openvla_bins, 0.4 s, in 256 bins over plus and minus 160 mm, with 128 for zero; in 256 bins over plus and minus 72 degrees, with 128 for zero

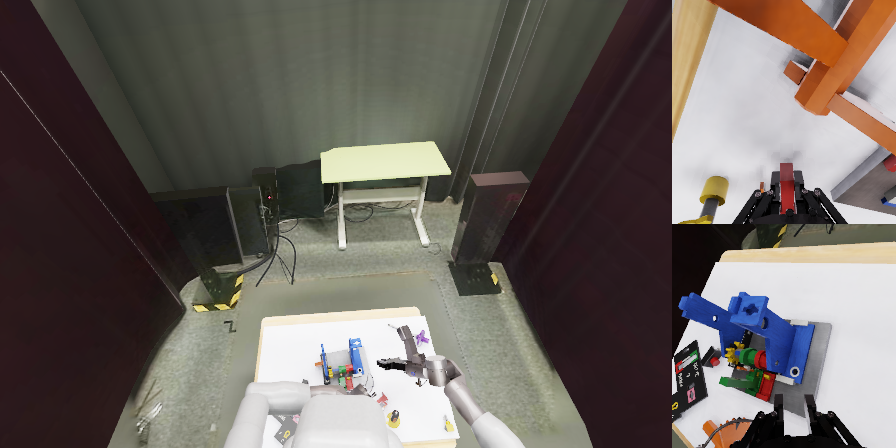R 180 545 1185, -62 24 75, 78 6 62, 20. L 136 729 1183, 23 57 79, -60 -56 58, 13. Camera 1386, -3 -71 -71

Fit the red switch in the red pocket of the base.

140 117 108 168 113 108 74 111 107 97 120 127 117 0
